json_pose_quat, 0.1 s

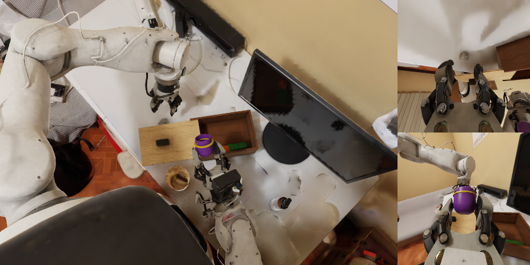R 329 142 217, 26 93 26, 95 -21 -21, 54. L 328 346 66, -30 -19 -94, 52 -85 1, 44. Camera 200 -2 1041, 17 22 -96, 79 -61 0
{"right": {"position": [0.329, 0.142, 0.217], "rotation": [0.545, -0.523, -0.311, -0.577], "gripper": 0.054}, "left": {"position": [0.328, 0.346, 0.066], "rotation": [0.052, 0.947, 0.266, -0.172], "gripper": 0.044}}

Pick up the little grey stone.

{"right": {"gripper": 0.013}, "left": {"position": [0.324, 0.344, 0.057], "rotation": [0.048, 0.947, 0.264, -0.175], "gripper": 0.042}}
